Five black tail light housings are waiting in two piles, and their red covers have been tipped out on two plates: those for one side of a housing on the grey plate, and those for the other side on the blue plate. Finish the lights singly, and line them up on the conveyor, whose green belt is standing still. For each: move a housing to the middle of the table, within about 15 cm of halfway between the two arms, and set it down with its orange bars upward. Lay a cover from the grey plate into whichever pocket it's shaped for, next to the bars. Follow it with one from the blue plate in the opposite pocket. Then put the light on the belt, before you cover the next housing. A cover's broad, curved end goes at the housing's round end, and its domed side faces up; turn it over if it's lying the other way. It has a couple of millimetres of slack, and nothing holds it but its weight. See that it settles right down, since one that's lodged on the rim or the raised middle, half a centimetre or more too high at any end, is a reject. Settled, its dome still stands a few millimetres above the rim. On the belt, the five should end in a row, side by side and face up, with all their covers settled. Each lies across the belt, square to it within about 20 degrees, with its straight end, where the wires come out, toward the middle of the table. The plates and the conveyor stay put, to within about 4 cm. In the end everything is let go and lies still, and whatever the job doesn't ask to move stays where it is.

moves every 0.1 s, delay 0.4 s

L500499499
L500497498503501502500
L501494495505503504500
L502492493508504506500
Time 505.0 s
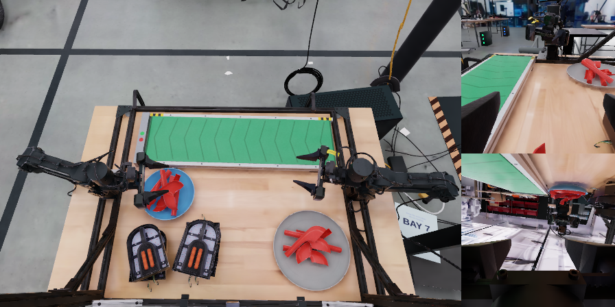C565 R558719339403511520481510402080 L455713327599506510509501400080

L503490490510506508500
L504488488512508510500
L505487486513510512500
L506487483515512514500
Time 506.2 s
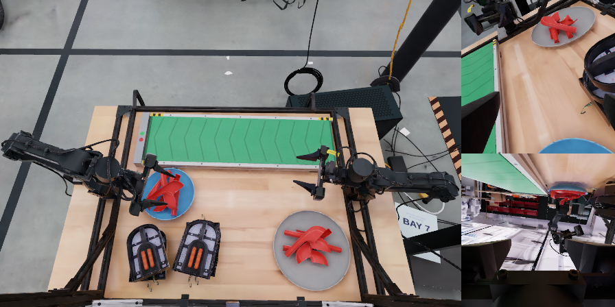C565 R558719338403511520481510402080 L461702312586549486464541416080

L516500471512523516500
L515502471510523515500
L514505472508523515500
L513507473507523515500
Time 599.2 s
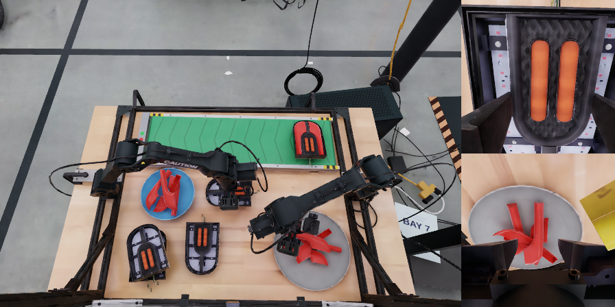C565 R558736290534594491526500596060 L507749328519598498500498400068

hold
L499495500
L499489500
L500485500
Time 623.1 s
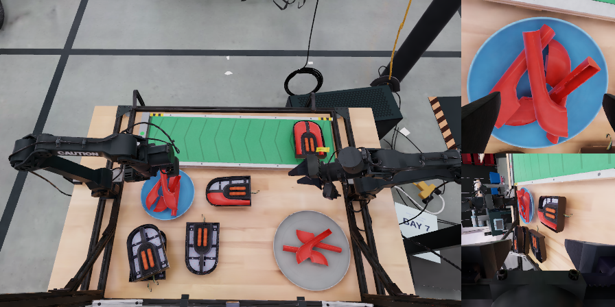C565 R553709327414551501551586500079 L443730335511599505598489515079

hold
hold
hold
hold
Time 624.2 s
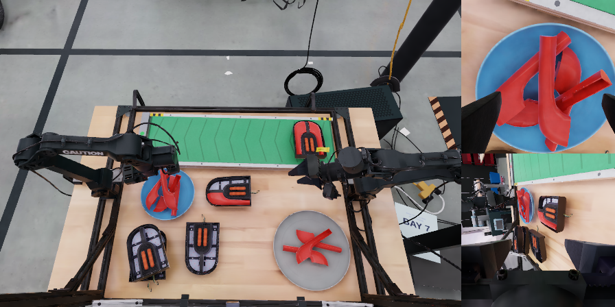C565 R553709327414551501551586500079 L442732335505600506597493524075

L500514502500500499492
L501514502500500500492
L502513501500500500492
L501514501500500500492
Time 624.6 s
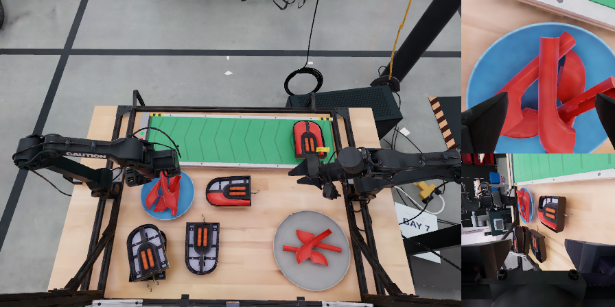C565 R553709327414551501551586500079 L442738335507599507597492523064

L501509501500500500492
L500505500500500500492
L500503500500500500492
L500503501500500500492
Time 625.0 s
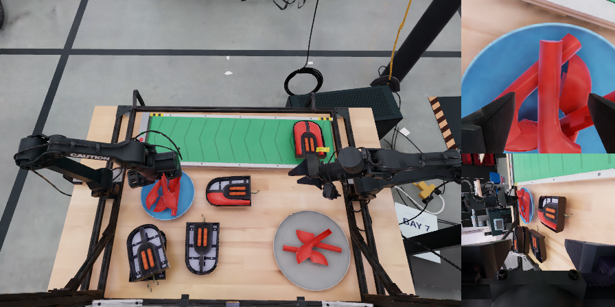C565 R553709327414551501551586500079 L442743336507599507597491523053

L500503501500500500492
L500503500500500500494
L500502500500500500492
L500501500500500500492
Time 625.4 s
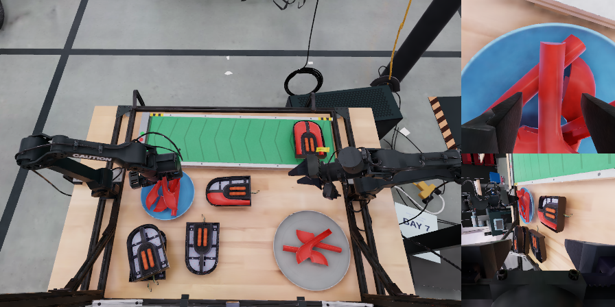C565 R553709327414551501551586500079 L442745336507599507597491523042

L500500500500500500492
L500500500500500500492
L500500500500500501492
L500500500500500500492
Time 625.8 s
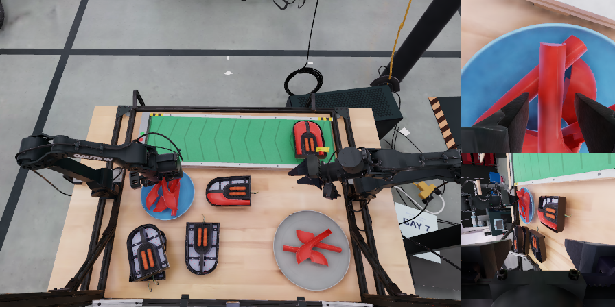C565 R553709327414551501551586500079 L442745336507599507597491523031

L500499500500500500492
L499500500500500500492
L500500500500500500492
L500500500500500500493
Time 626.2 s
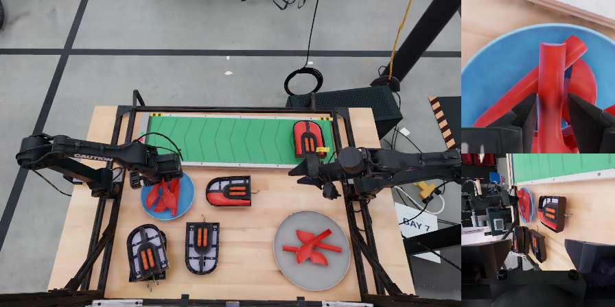C565 R553709327414551501551586500079 L442745336507599507597491523020

L500500500500500500495
L500500500500500500506
L500497500
L500494500
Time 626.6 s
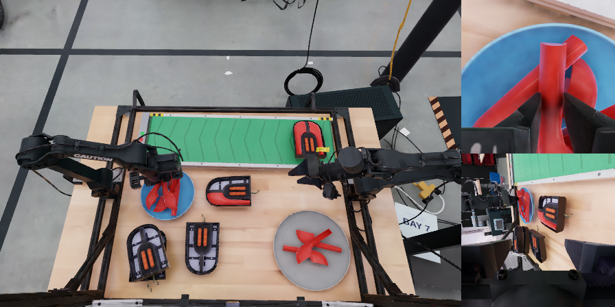C565 R553709327414551501551586500079 L442745336507599507597491523016

L500492500
L500492500
L501485500
L500479500
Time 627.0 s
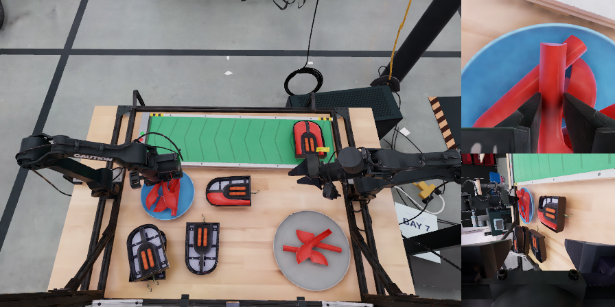C565 R553709327414551501551586500079 L442744336507599507597492523016

L500475500
L499476500
L500485501
L500495501
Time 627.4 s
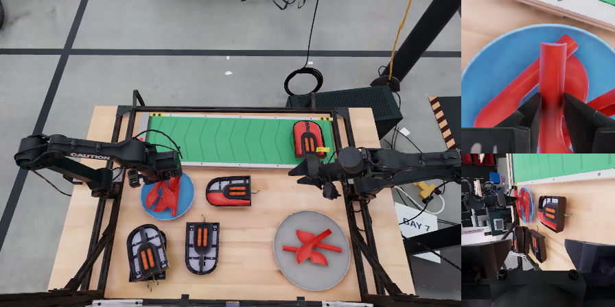C565 R553709327414551501551586500079 L443739336508599507597491523016

hold
hold
hold
L501500500
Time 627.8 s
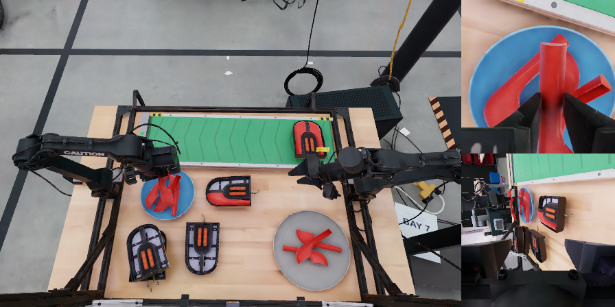C565 R553709327414551501551586500079 L442733336507599507597492523016

L504498500501503500500
L509496500501507500500
L514494501501511500500
L518494502502514501500
L522493502502517501500
L526492502503519501500
L529492502503521501500
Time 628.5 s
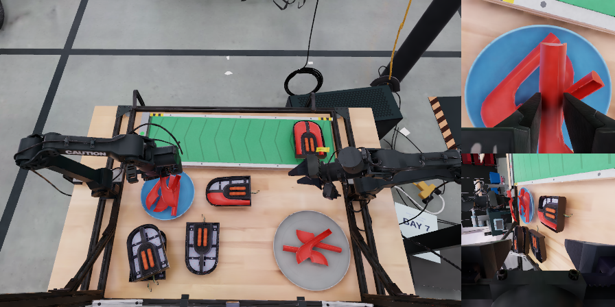C565 R553709327414551501551586500079 L445731336508599508598491515016

L532493502503523501500
L534494502503525502500
L536495501504527502500
L538497501504528502500
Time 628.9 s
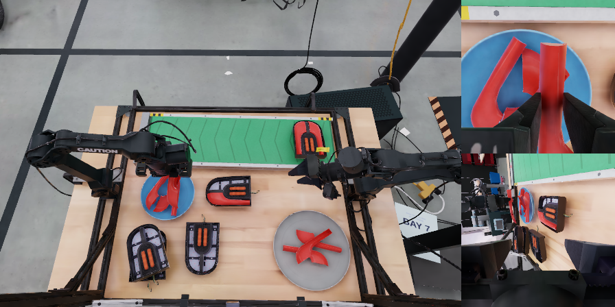C565 R553709327414551501551586500079 L456729337508599508599493489016

L539500502504528502500
L539502502504528502500
L539503501504528501500
L538506501504529502500
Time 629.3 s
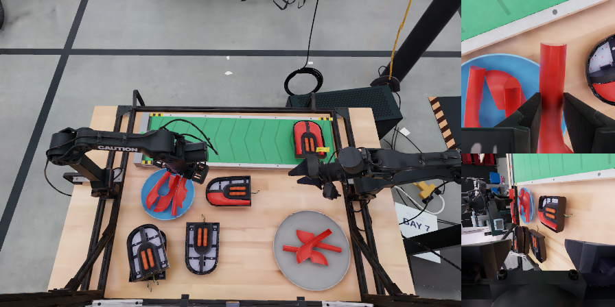C565 R553709327414551501551586500079 L470727337509599509588496453016

L537507501504528502500
L534509501504527502500
L532511500504526502500
L530512500504524502500
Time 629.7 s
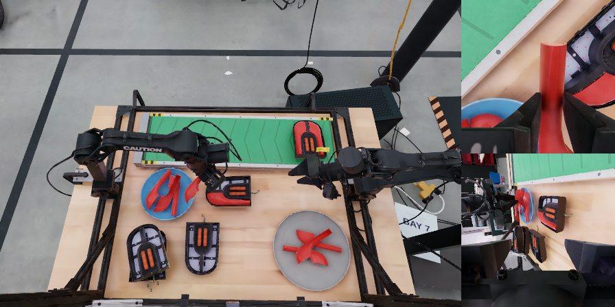C565 R553709327414551501551586500079 L486729338510599509564501423016

L528511499504522501500
L524511499503520501500
L521511500503518501500
L518510500503516501500
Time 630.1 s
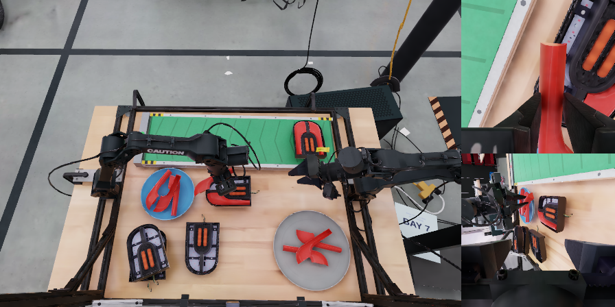C565 R553709327414551501551586500079 L499734338511599510531506405016

L514508499502512501500
L510505499501509501500
L506503500501505501500
L502502501
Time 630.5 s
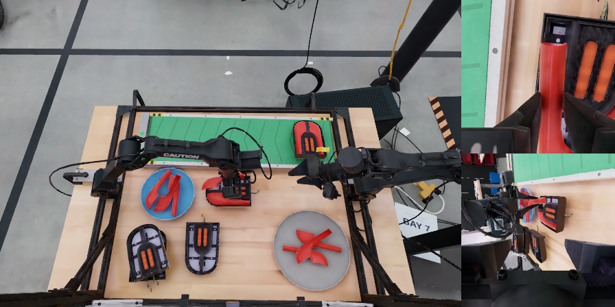C565 R553709327414551501551586500079 L507738338512599510506510401016

L501500500
hold
hold
hold
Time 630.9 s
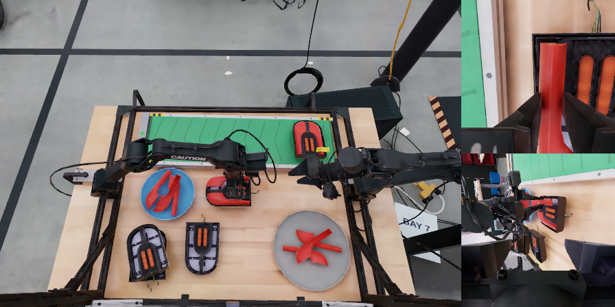C565 R553709327414550501550586500079 L510740338511599511497511401016

hold
hold
hold
hold
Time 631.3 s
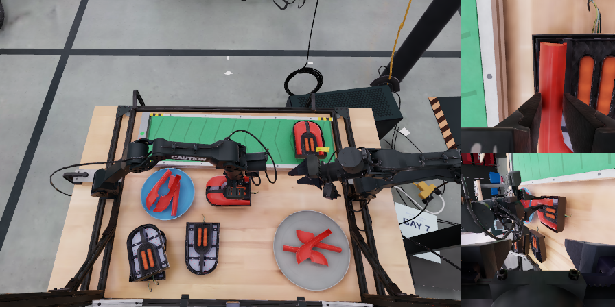C565 R553709327414550501550586500079 L510740338511599511498511401016

hold
L499506501501498500500
L499510501502495500500
L499510500501496501500
L500507499
L501505500
L500506500
L500506500
L500506500
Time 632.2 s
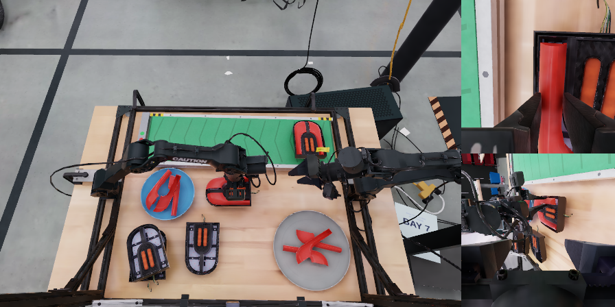C565 R553709327414550501550586500079 L510743338510599513502513401016

L501504500
L502504500
L503503500
L504501500
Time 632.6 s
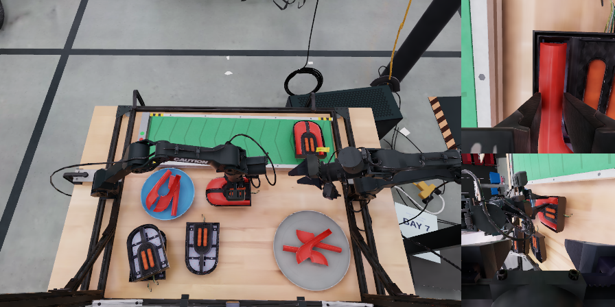C565 R553709327414550501550586500079 L510745338510599513502513401016

L502500499
hold
L500500499500501500514
L500500499500501500510
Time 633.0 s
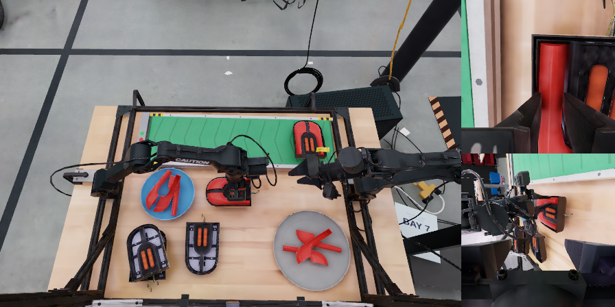C565 R553709327414550501550586500079 L511747338510599513502513401016

L500501499500500500506
hold
hold
hold
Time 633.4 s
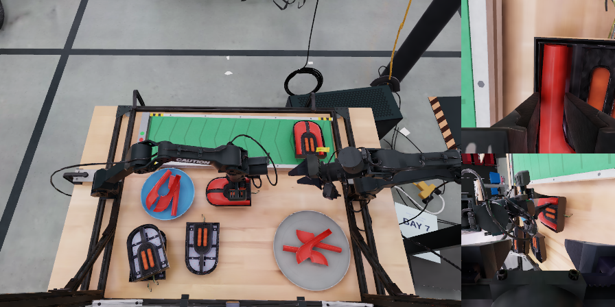C565 R553709327414550501550586500079 L511746338510599513502513401026

L499491500
L499480500
L499469500500500500540
L500463500500500499540
L500476501500500499532
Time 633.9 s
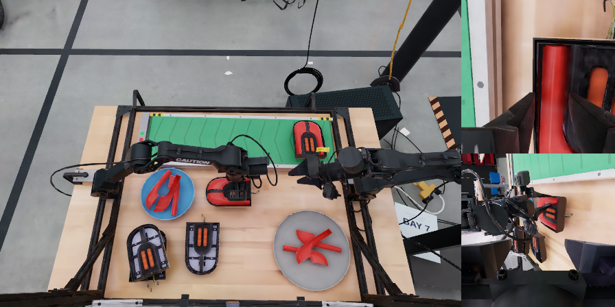C565 R553709327414550501550586500079 L511746338511599513502513401026

L500491501500500500513
hold
hold
hold
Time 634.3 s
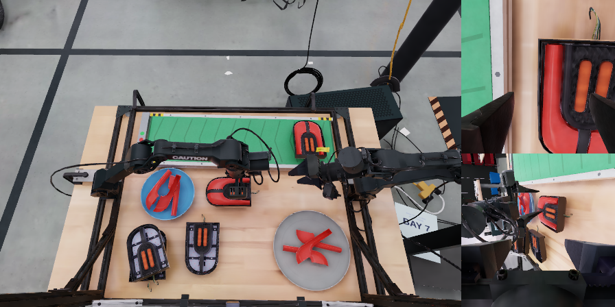C565 R553709327414550501550586500079 L511734338511599513502513401066

hold
hold
hold
hold
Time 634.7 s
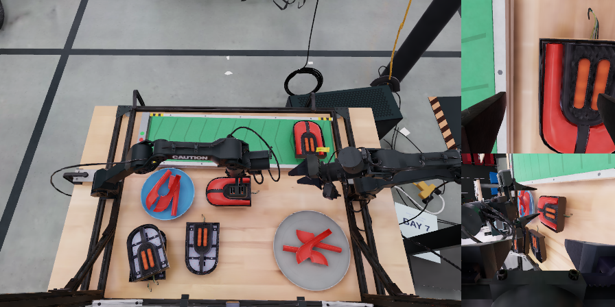C565 R553709327414550501550586500079 L511734338510599513502513401070

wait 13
L499499494500502500500
L494497478500506500500
L485494456499513501500
L475491435498520502500
L463490423498525503500
L450490417498529503500
L438491418498532503500
L427492425498534504500
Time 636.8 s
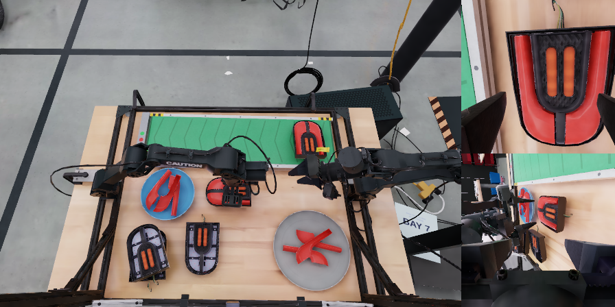C565 R553709327414550501550586500079 L506732322511599510486511402070

L419496435499534504500
L416499448499533504500
L419502462499530504500
L427503475499527503500
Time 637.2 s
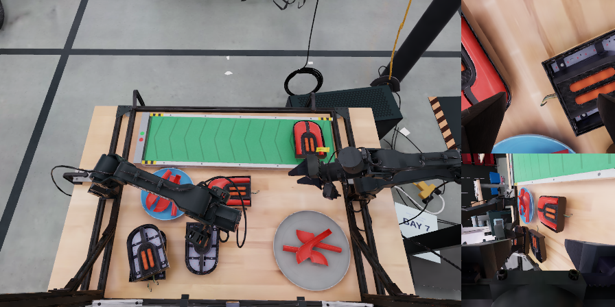C565 R553709327414550501550586500079 L482727290509600502445507417070

L439504486500523502500
L454504492500517502500
L473503497500510502500
L490501499500504501500
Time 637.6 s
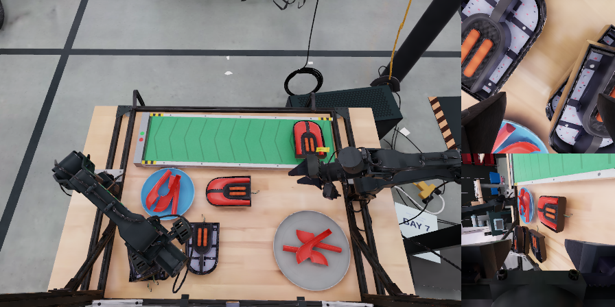C565 R553709327414550501550586500079 L450727273503600498415502447070

hold
hold
hold
hold
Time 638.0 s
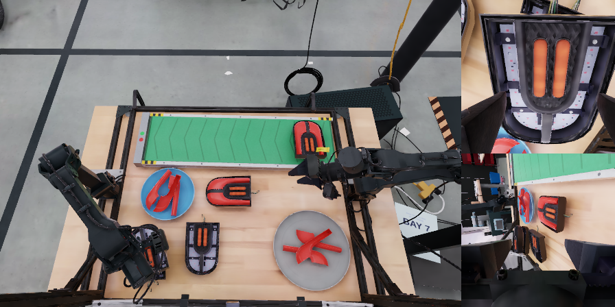C565 R553709327414550501550586500079 L437728271501600497408500462070

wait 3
R498500500
R493502500
R486504500
R479507500
R474511500
R471516500
R469519500
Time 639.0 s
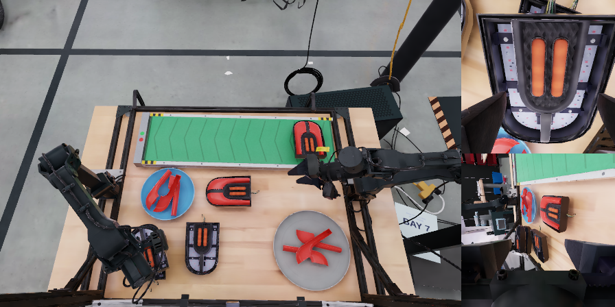C565 R551708327413549501549587499079 L437728271501600497408500462070

R468522500
R469526500
R472530500
R475532500
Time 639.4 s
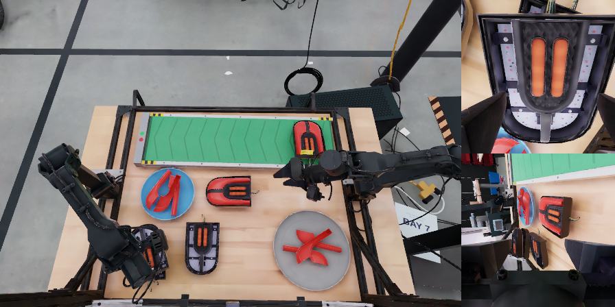C565 R539716327414551501551586500079 L437728271501600497408500462070

R478531501
R482531501
R487529501
R491526500
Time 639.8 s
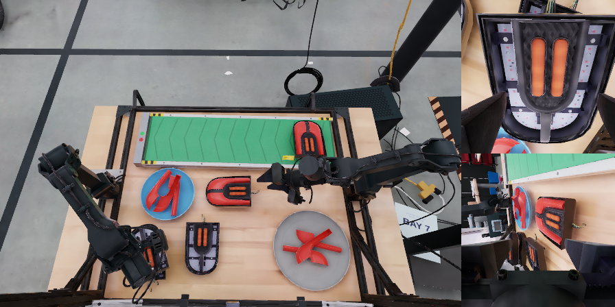C565 R528727327414551501551586500079 L437728271501600497408500462070

R493522501
R495516501
R498510500
R500504500
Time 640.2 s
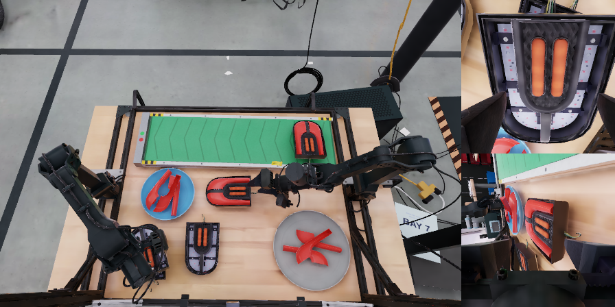C565 R523739327414551501551586499079 L437728271501600497408500462070

hold
hold
hold
hold
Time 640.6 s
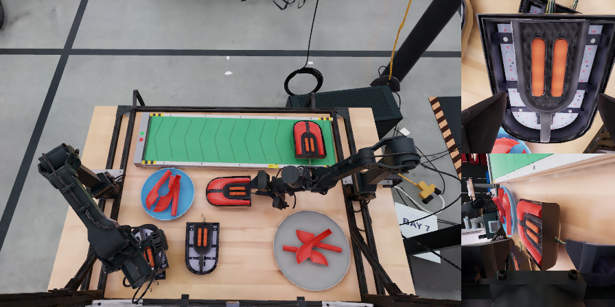C565 R521743327414551501551586499079 L437728271501600497408500462070

R494507500
R488513500
R488508500500501501500
R490501500
R492499499
R492499500
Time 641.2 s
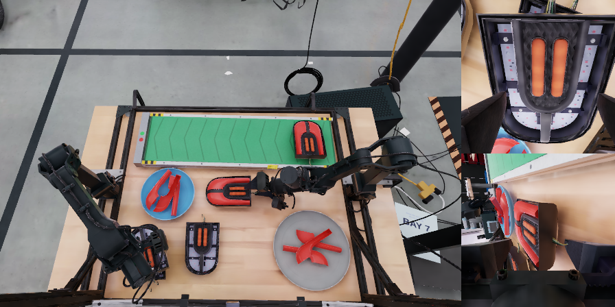C565 R520746327414551501551586499079 L437728271501600497408500462070

R492499501
R492499501
R495499500500500500460
R498500500500500500460
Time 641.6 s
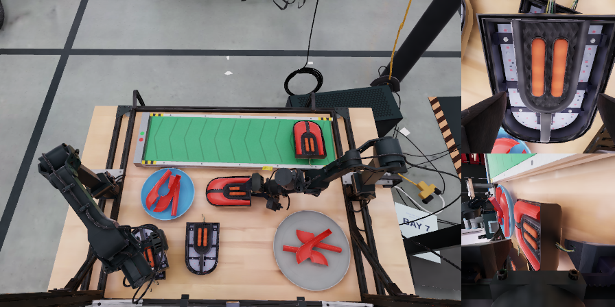C565 R516747327414550501550586500079 L437728271501600497408500462070

R499499501500500501460
R499499500500500501460
R499499500500500500460
R499499500500500500460
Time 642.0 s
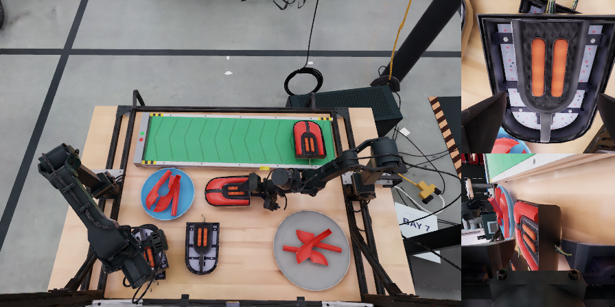C565 R515747327414551501551586500047 L437728271501600497408500462070

R499498501500500501460
R500495500500500502490
R500492500500500503490
R500490499500500504490
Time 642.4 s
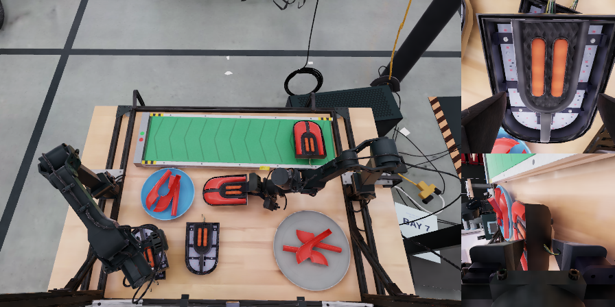C565 R514747327414551501551586499041 L437728271501600497408500462070

R500490501500500504490
R500481501500500504490
R501473500500500504490
R500468500500500504490
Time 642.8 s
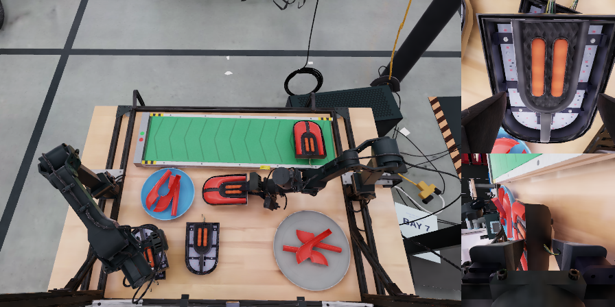C565 R514745327412548501548588499041 L437728271501600497408500462070

R500468500500500504490
R500481500
R500494499
hold
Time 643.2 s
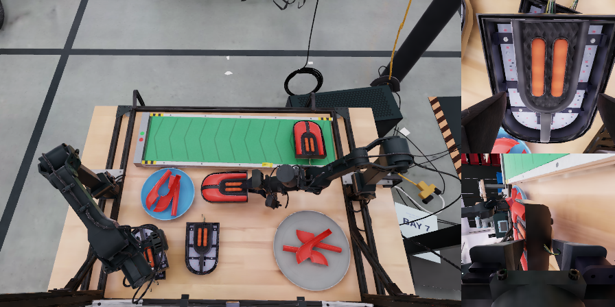C565 R514736327410543501543590499041 L437728271501600497408500462070

hold
hold
hold
R504507507499508500490
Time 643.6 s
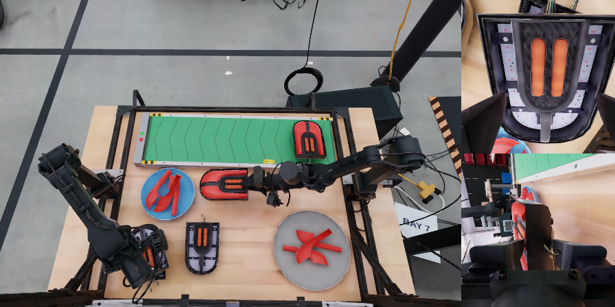C565 R514731327409541501541591499041 L437728271501600497408500462070

R509514512499515500490
R512511515499519500490
R513504516499519500490
R513501516498519501490
R513501515498520501490
R513502515498520500490
R512500515499519501490
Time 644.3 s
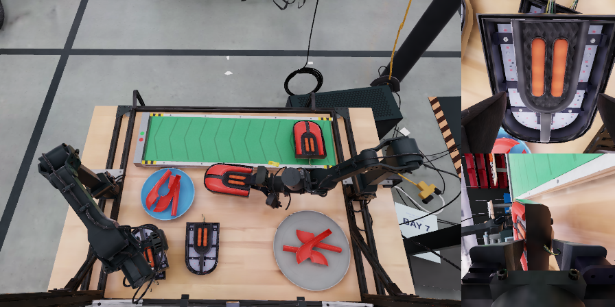C565 R518734332411541521540591490041 L437728271501600497408500462070

R512500515499519501490
R513500515499519501490
R513501515498519500490
R513501516498519500490
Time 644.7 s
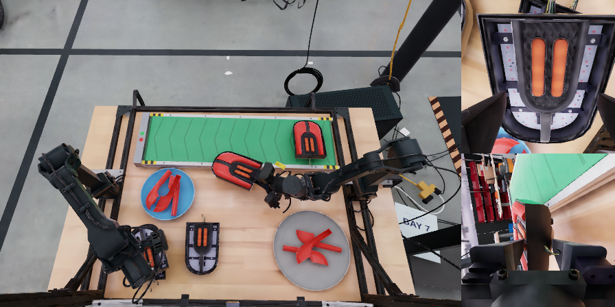C565 R523734339420540544535591479041 L437728271501600497408500462070

R513500515499520501490
R513501515499519501490
R513501514499519501490
R513501515499519500490
